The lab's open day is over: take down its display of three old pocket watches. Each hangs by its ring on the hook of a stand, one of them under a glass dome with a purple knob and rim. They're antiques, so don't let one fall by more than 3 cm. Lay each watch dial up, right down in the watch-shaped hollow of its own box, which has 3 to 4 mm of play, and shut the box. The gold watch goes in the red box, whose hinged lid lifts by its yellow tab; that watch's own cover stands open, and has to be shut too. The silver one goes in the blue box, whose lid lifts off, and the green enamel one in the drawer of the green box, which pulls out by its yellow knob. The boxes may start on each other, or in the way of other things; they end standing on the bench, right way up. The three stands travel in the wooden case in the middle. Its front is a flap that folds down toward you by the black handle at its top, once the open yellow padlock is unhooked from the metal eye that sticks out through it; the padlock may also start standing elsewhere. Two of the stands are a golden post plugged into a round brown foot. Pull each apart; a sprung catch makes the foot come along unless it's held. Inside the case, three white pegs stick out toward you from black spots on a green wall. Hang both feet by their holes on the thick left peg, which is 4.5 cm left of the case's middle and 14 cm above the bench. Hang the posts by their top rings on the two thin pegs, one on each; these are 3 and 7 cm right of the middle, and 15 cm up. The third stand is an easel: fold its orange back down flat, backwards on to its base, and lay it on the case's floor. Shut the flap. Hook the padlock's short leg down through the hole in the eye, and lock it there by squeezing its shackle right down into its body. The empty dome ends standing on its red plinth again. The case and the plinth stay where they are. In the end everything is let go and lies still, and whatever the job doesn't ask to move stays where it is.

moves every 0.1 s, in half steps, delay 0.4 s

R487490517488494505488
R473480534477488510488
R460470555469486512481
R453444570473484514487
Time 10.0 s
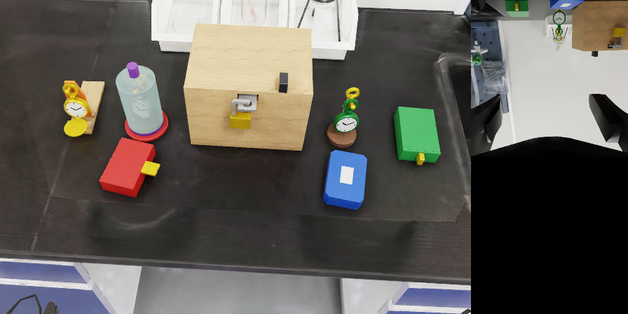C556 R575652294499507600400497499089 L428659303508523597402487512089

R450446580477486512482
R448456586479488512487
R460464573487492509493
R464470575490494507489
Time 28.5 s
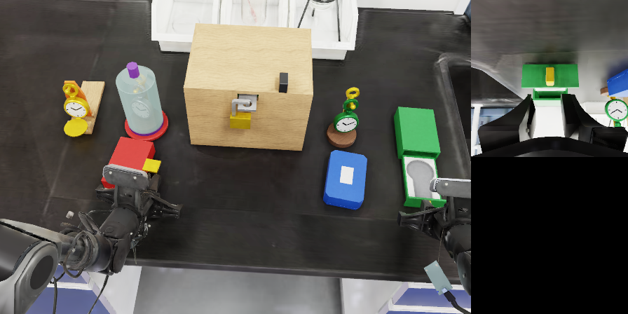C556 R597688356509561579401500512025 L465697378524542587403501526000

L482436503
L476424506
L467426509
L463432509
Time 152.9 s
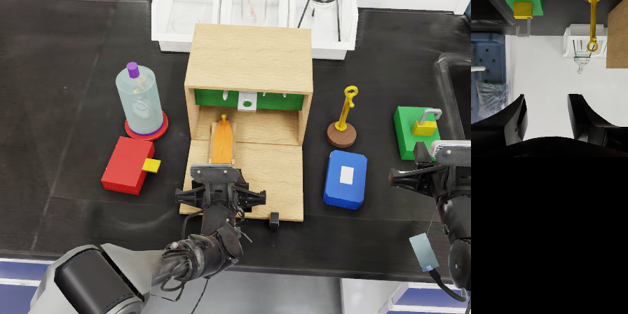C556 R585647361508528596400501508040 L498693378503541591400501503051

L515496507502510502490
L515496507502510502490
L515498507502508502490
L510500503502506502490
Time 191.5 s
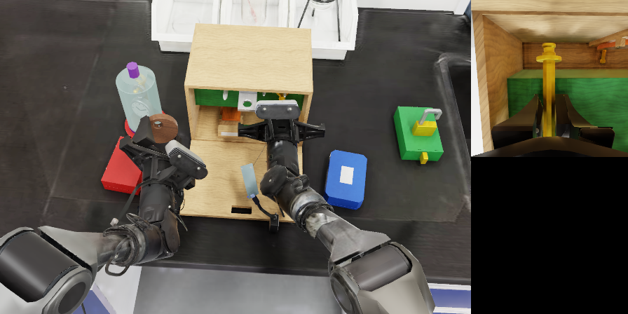C556 R528679410503520598400500503011 L470668387496505600438422502063

R504506500
hold
hold
hold
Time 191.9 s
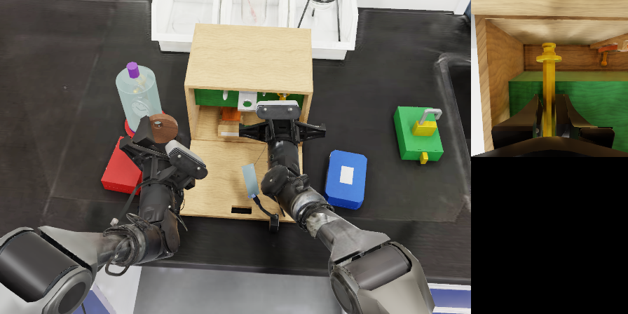C556 R528680411503521598400500503011 L470668387496505600438422502063

R498502500500498500517
R500502500500498500517
R500502500500498500513
hold
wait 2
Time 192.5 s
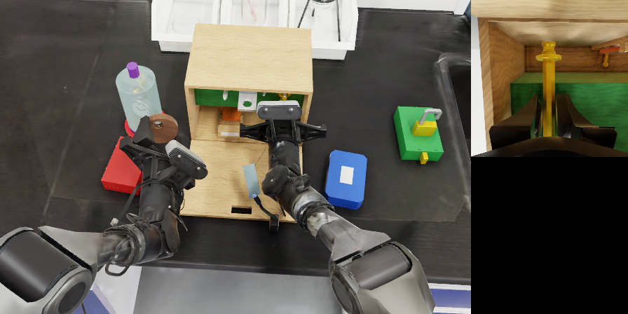C556 R529681411503521598400500503025 L470668387496505600438422502063

hold
hold
hold
hold
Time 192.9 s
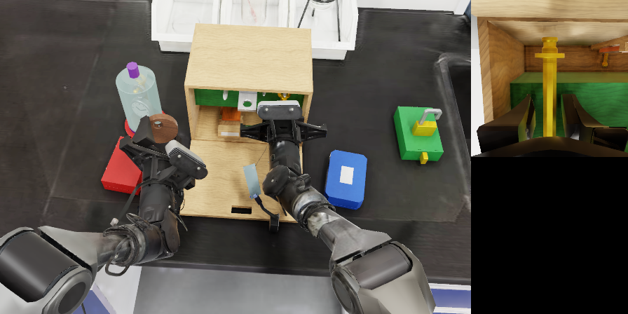C556 R529681411503521598400500503026 L470668387496505600438422502063

hold
R498496474
R496492448
R497480430500500500500
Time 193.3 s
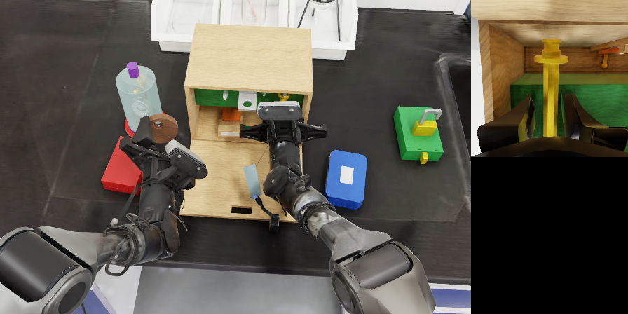C556 R529681411503521598400500503026 L470668387496505600438422502063

R492460424504498502500
R498440428502490504500
R505428433500484506500
R513428441496480506500
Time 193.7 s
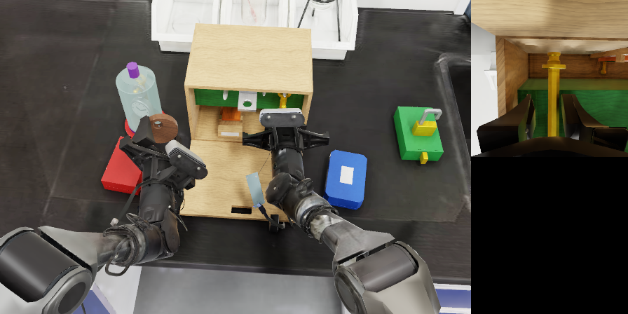C556 R530683404503525597400501503026 L470668387496505600438422502063

R528440446494484504500 L529498508500504498490
R542456447492488503500 L559494513502510498490
R550466446492490503500 L584494518502514498490
R535482465494496502500 L565506511500512500490
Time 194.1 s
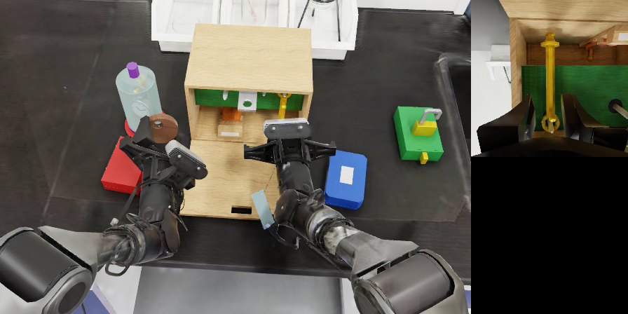C556 R530672392494525597400498494026 L470668387496505600438422502063

R544486473 L567512509498512502490
R554486476498504500500 L573510508498514500490
R570484471498506500500 L587504511500516500490
R553488482498506502500 L569504507498514500490
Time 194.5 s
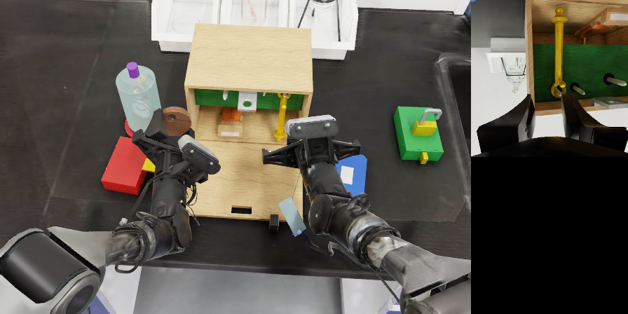C556 R537663384487529595401496487026 L480665389501502600437423502063

R555490484500508502500 L559506510498512500490
R563490483500510500500 L555508516498510500490
R577488480500512500500 L562506521500512500490
R583486480500512500500 L546510525500510502490
